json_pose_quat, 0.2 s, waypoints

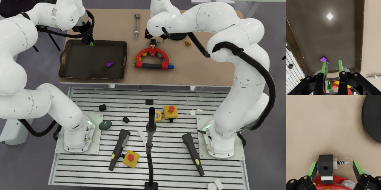R 527 -35 27, -1 0 -100, -1 -100 0, 85. L 415 337 151, 0 -9 -100, 100 -6 0, 29. Camera -313 9 1073, 41 2 -91, 4 -100 -1
{"right": {"position": [0.527, -0.035, 0.027], "rotation": [0.000, -1.000, 0.005, 0.003], "gripper": 0.085}, "left": {"position": [0.415, 0.337, 0.151], "rotation": [0.030, 0.726, 0.686, -0.031], "gripper": 0.029}}

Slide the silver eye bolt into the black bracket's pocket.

{"right": {"position": [0.527, -0.035, 0.018], "rotation": [0.000, -1.000, 0.005, 0.002], "gripper": 0.077}}
